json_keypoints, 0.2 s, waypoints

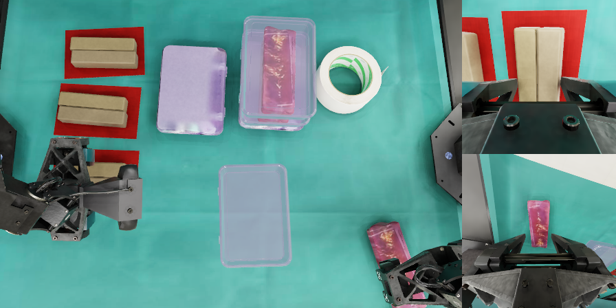R -184 -289 57, 0 0 -100, -25 97 0, 64. L -41 236 32, 30 0 -95, -95 3 -30, 51. Camera -134 10 680, 21 -3 -98, 0 -100 3
{"right": {"points": [-183.5, -289.1, 176.9, -173.1, -330.3, 57.1, -194.1, -248.6, 56.8]}, "left": {"points": [-77.3, 235.9, 146.3, -74.8, 236.6, 21.1, -6.7, 234.8, 42.9]}}

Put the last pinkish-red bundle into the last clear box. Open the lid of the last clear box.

{"right": {"points": [-183.5, -288.9, 176.9, -173.1, -330.3, 57.0, -194.2, -248.2, 56.8]}, "left": {"points": [-65.8, 234.9, 176.3, -76.4, 236.8, 51.6, -6.3, 235.4, 66.2]}}
